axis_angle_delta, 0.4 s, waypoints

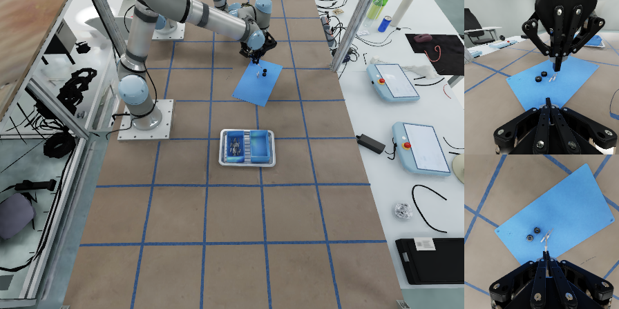R 563 -29 72, 0 0 -100, -84 -54 0, 3. L 554 42 16, 36 -75 -56, -90 -43 0, 0. Camera 419 -1112 993, 0 48 -88, 100 -1 0

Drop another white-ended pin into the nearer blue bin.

right position: 2.2 -15.7 0.6; rotation: 0.00 -0.02 -1.00 12.2; gripper: 0.0
left position: -0.1 0.1 -0.2; rotation: 0.42 0.82 0.39 0.4
